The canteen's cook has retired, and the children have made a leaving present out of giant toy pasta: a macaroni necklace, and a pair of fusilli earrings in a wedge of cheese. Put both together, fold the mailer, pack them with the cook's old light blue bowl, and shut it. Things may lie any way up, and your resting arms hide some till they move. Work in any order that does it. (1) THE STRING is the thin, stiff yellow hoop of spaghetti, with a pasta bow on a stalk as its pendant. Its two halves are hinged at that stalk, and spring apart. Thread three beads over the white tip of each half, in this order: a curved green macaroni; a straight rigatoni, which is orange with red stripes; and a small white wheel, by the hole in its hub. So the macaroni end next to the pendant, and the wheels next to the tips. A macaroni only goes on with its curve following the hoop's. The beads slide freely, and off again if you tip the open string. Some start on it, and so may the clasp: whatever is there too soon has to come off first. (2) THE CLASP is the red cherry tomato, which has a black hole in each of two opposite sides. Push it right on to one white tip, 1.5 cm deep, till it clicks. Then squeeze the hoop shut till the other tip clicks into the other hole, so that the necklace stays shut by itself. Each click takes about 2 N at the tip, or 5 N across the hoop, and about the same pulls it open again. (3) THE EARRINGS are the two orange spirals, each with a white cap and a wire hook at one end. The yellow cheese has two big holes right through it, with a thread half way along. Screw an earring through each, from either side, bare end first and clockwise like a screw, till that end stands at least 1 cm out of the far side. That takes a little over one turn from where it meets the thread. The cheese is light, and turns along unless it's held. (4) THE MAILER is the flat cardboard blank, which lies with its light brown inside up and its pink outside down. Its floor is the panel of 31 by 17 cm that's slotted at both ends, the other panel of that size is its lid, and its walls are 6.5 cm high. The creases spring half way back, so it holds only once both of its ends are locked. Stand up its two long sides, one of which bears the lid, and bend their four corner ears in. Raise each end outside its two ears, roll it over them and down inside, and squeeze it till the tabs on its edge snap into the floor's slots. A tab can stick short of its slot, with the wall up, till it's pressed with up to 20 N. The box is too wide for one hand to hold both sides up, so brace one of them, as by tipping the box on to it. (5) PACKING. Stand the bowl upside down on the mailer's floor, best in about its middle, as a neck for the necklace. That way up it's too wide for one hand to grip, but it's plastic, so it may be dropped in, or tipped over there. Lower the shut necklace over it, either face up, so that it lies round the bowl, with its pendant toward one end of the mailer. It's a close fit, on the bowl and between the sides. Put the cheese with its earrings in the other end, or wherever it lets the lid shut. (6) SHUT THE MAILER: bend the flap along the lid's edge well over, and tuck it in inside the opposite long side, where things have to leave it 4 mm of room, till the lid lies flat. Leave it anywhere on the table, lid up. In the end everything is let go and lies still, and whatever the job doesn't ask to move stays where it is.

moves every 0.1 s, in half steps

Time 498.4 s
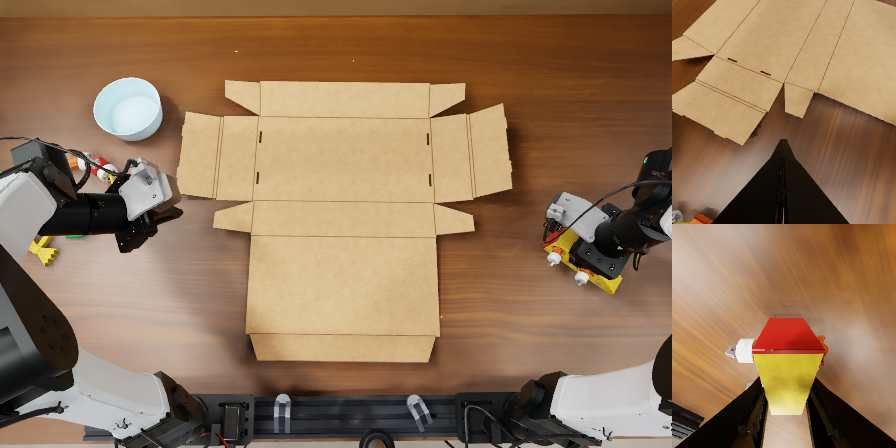C572 R601690296501600501561499579032 L439680312560575527541500409000

R512522497 L511498501502500493500
R511520495 L508500498
R509516496 L503504497
R507510496 L501504496
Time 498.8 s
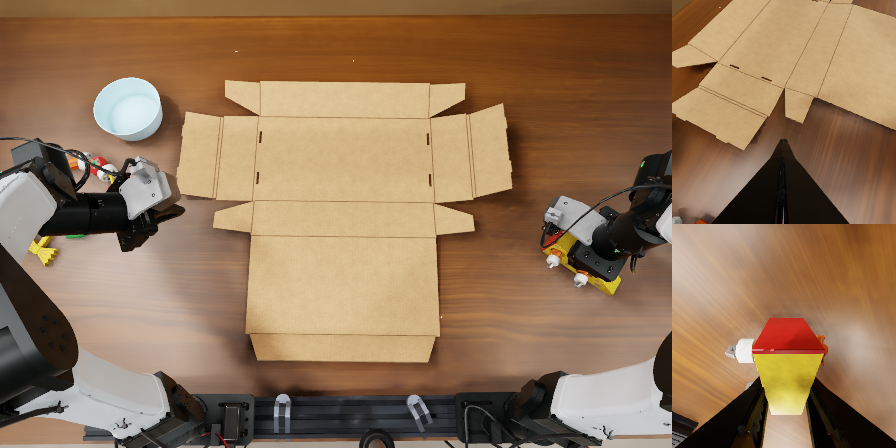C572 R602692296502600501561498580032 L440679312562573528541500409000

R506508499 L501506494
R506506499 L501506494
R506506499 L502506493
R506506499 L503504495
R506506501 L501502498
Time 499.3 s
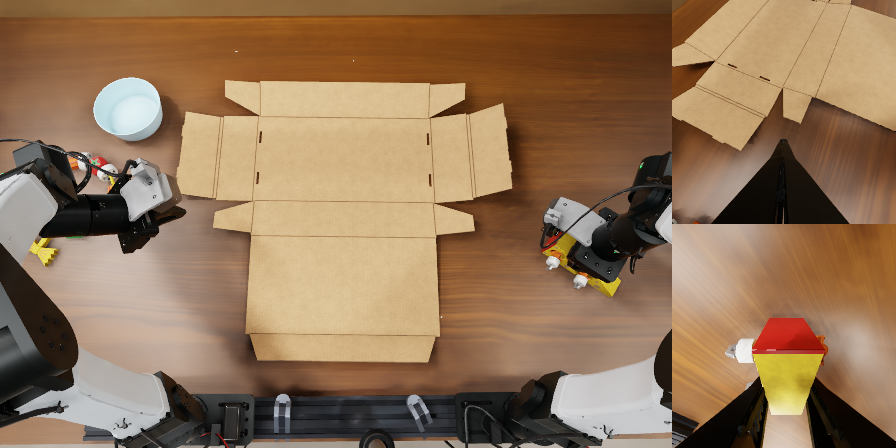C572 R602693295502600500561499580032 L440680311563573527541499409000

R507502502
R505500503
R503500503
R503500503
R503500503
R503500503
R501500504500500500520
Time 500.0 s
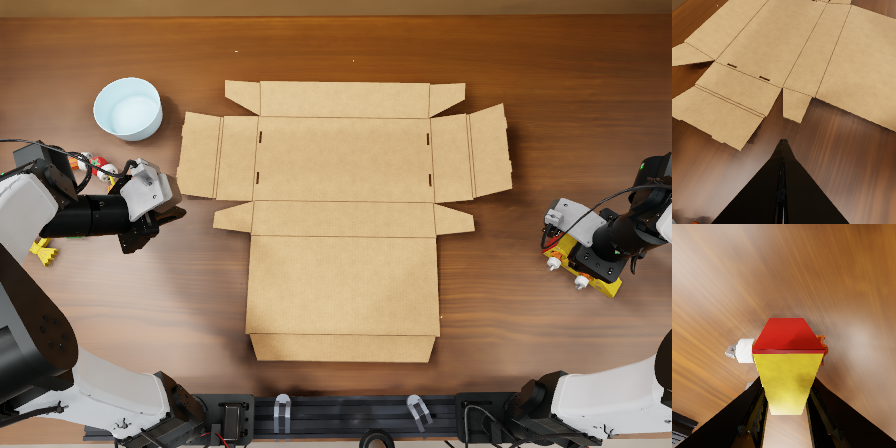C572 R602693295503600499561499580035 L440680311563573527541499409000

R501500504500500500520
R501472504500500500512
R501442506
R502420510505500497500
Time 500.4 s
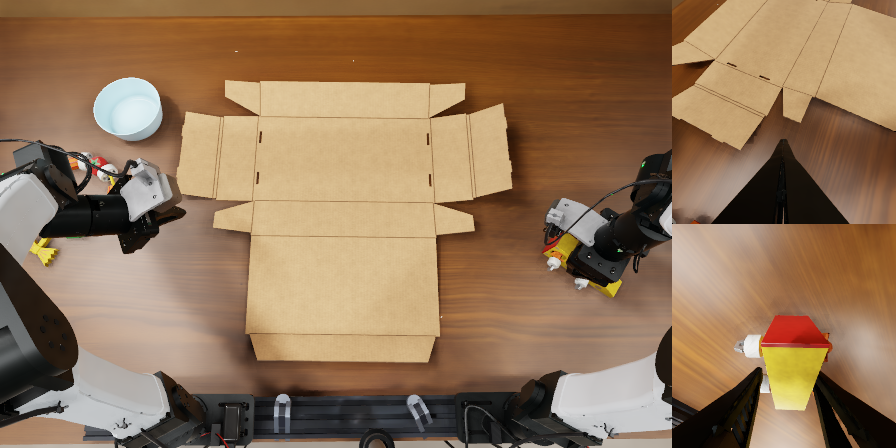C572 R602691294501600495561503580050 L440680311562573527541499409000

R506408515511500493500
R506430515511500493500
R505458513509500496500
R501478506
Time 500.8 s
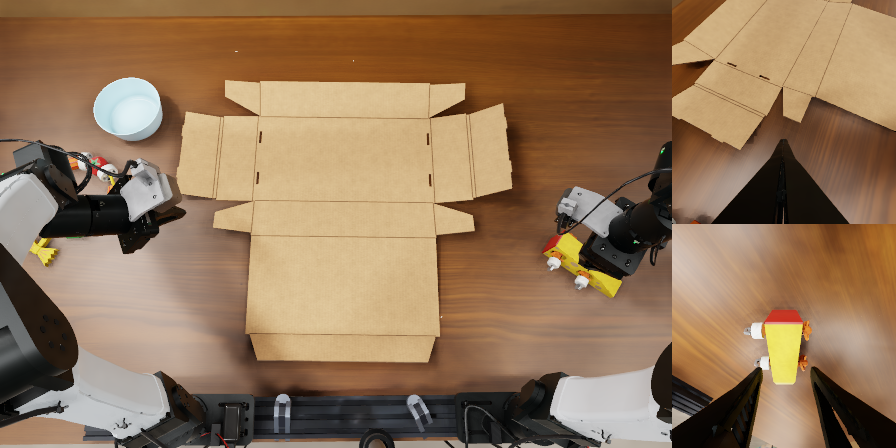C572 R603683295502600498561500580050 L440680311562573527541499409000

R499480504
R499480504
R499480504
R501482506505500497500
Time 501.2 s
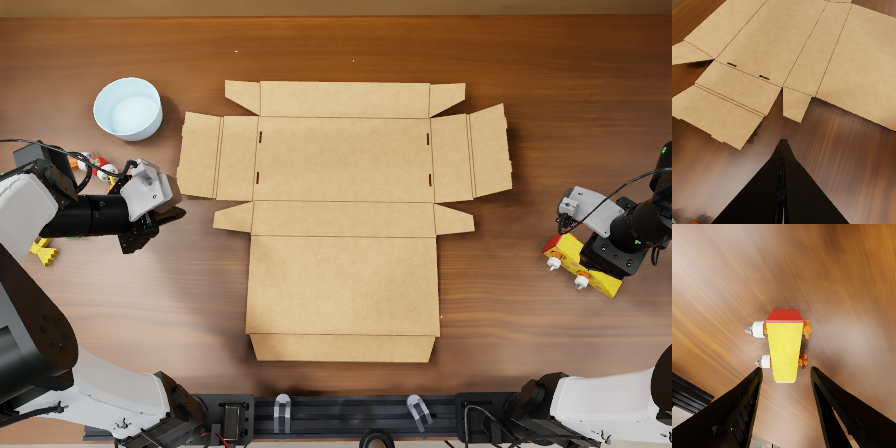C572 R603682295502600499561500580050 L440680311562573527541499409000

R501488506
R499494502
hold
hold
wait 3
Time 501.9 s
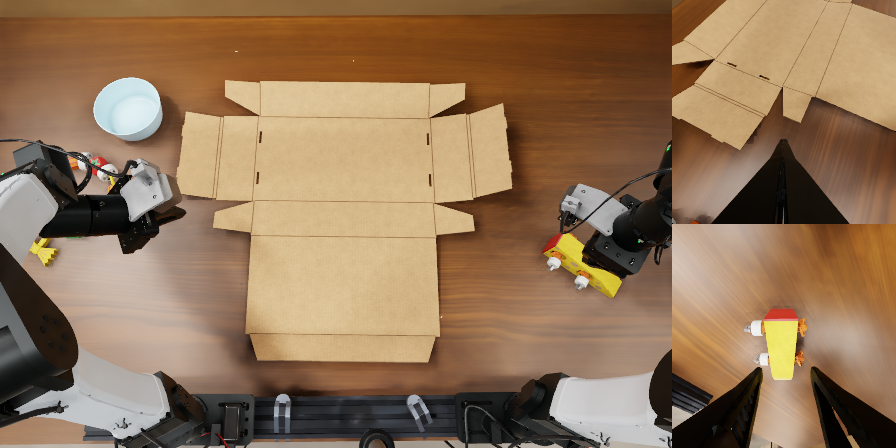C572 R603681296503600500561498580050 L440680311562573527541499409000

R483476506504498509484
R466452512511494518484
R461442524517492520492
R445448536524488529482
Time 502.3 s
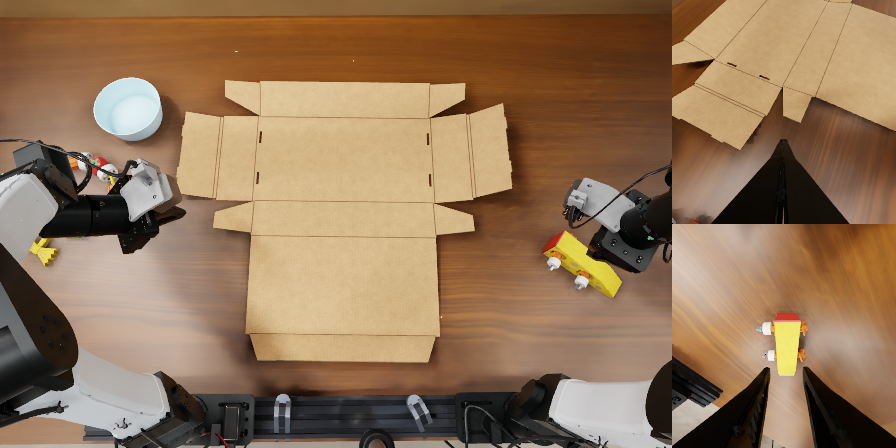C572 R600673296497600503560499580030 L440680311562573527541499409000

R430458540524486539483
R417472541526482545482
R412478544528480547489
R410488543530480548490
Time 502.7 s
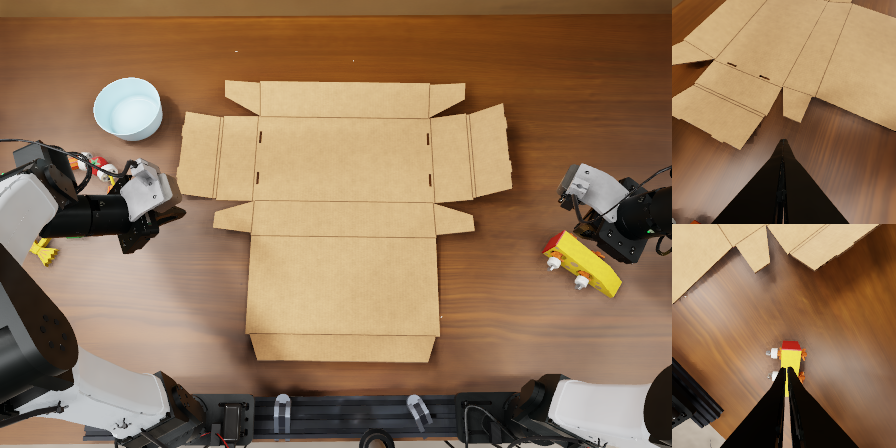C572 R590669301479597513556501583002 L440680311562573527541499409000

R408498543531480550500
R406516537529480551500
R405532525523480550500
R420532511512484542500
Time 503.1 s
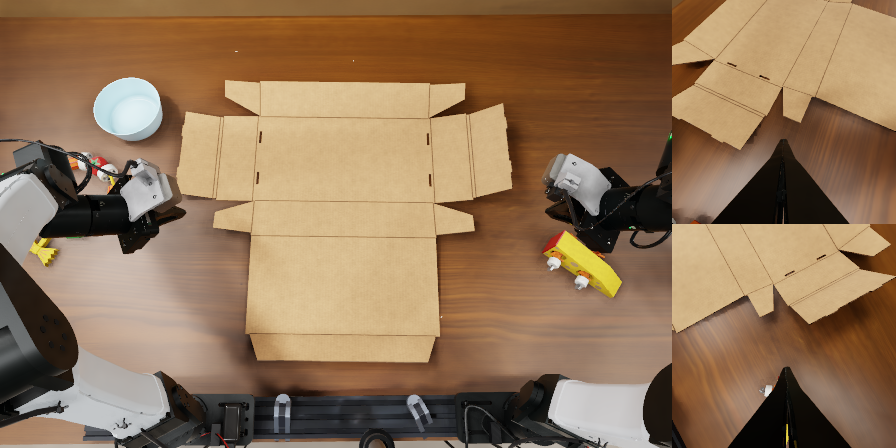C572 R580670308460588526549497587000 L440680311562573527541499409000

R435538504507486535500
R445542503505488530500
R451546500503490528500
R455542494500490525500
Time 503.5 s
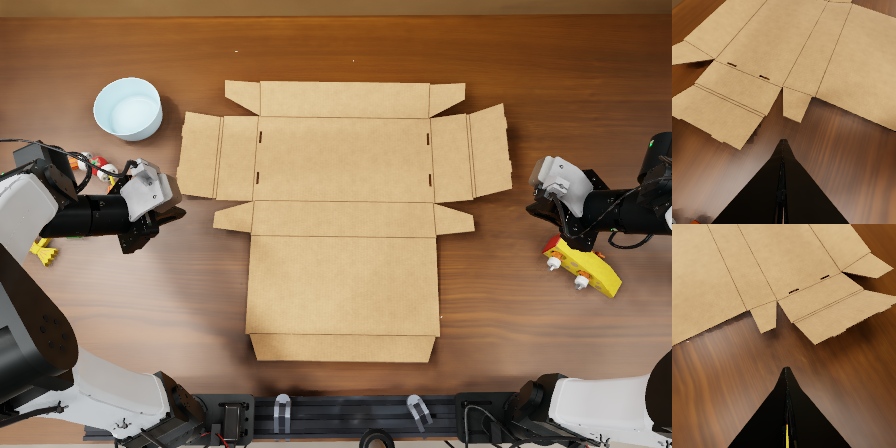C572 R575674310451582529546497588000 L440680311562573527541499409000

R459536494499492523500
R462534495501492520500
R463534493498492519500
R465534490497492519500
